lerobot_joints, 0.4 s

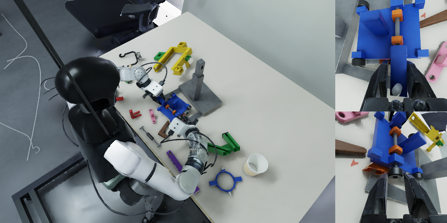R joints -40 -56 45 12 6 -30 29, 300 -65 43, 34 82 -45, 74 6 67, 21. L joints -46 57 -37 -14 -15 35 -51, 290 64 47, 24 -59 -77, -97 -9 -24, 21. Camera -35 -357 824, 34 40 -85, 76 -65 0
{"right_j1.pos": -39.5, "right_j2.pos": -56.0, "right_j3.pos": 45.5, "right_j4.pos": 11.6, "right_j5.pos": 5.9, "right_j6.pos": -29.6, "right_j7.pos": 29.2, "right_grip.pos": 25, "left_j1.pos": -46.2, "left_j2.pos": 57.0, "left_j3.pos": -37.5, "left_j4.pos": -14.5, "left_j5.pos": -15.2, "left_j6.pos": 34.6, "left_j7.pos": -50.5, "left_grip.pos": 26}

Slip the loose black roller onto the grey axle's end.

{"right_j1.pos": -39.9, "right_j2.pos": -55.0, "right_j3.pos": 45.8, "right_j4.pos": 9.6, "right_j5.pos": 5.1, "right_j6.pos": -27.3, "right_j7.pos": 28.6, "right_grip.pos": 0, "left_j1.pos": -46.2, "left_j2.pos": 57.0, "left_j3.pos": -37.5, "left_j4.pos": -14.5, "left_j5.pos": -15.2, "left_j6.pos": 34.6, "left_j7.pos": -50.6, "left_grip.pos": 0}
